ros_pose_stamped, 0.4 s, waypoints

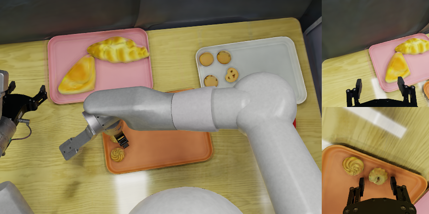R 344 113 29, 1 0 -100, 90 43 0, 52. L 461 312 183, 78 -24 -58, -28 -96 1, 71. Camera 113 25 1140, 25 -4 -97, -15 -99 0
right_pose: {position: {x: 0.3440, y: 0.1126, z: 0.0295}, orientation: {x: 0.533, y: 0.846, z: 0.000, w: 0.003}}
right_gripper: {position: 0.0521}
left_pose: {position: {x: 0.4606, y: 0.3117, z: 0.1827}, orientation: {x: 0.880, y: -0.125, z: 0.454, w: 0.070}}
left_gripper: {position: 0.0706}

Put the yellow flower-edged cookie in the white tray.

right_pose: {position: {x: 0.3440, y: 0.1127, z: 0.0106}, orientation: {x: 0.531, y: 0.847, z: 0.000, w: 0.004}}
right_gripper: {position: 0.0525}
